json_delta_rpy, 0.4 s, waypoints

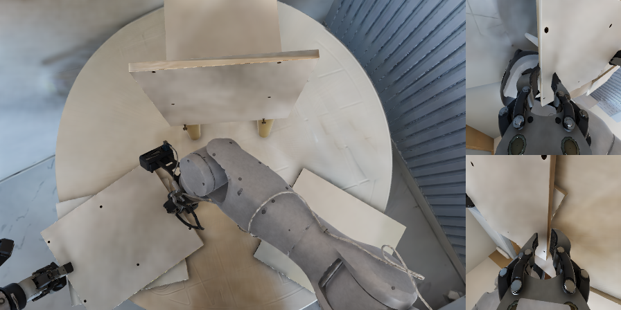R 300 134 30, -29 41 -86, 49 -71 -50, 23. L 154 387 30, 28 -41 -87, 50 -71 50, 23. Camera 300 -7 896, 14 1 -99, 0 -100 -1

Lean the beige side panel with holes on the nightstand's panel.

{"right": {"position": {"x": -7.6, "y": 12.4, "z": 4.1}, "rotation": {"roll": 0.2, "pitch": 0.2, "yaw": 0.0}, "grip": 0.18}, "left": {"position": {"x": 7.2, "y": -11.3, "z": 4.0}, "rotation": {"roll": -0.1, "pitch": -0.3, "yaw": -0.1}, "grip": 0.18}}
